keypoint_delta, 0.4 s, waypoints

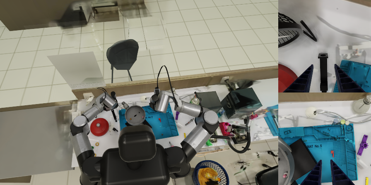R 109 1063 507, -5 91 41, 99 0 11, 19. L -269 1259 572, -10 97 24, 93 0 37, 44. Camera 1323, -2 86 51, 100 2 0

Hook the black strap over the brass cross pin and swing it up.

R500499500496500500505500501 L494545508505500502496500499
